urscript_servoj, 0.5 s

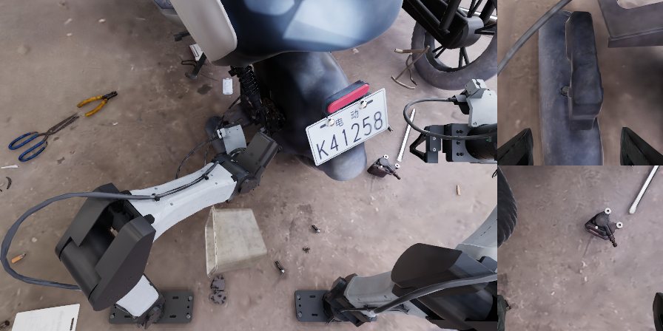R joints -41 91 114 -89 -19 -37, 278 -400 310, 49 1 -87, 0 -100 -1, 98. L joints -42 100 66 -19 -40 -51, 388 26 128, 77 18 -61, 32 -94 14, 58. Camera 1 -1 710, 51 -1 -86, -1 -100 1
servoj([-0.7076, 1.5963, 1.9830, -1.5599, -0.3303, -0.6435]) # right
rq_move(0) # right
servoj([-0.7311, 1.7537, 1.1562, -0.3337, -0.7055, -0.8938]) # left
rq_move(105) # left

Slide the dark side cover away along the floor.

servoj([-0.7570, 1.8465, 1.1610, -0.2608, -0.7988, -0.9180]) # left
rq_move(102) # left
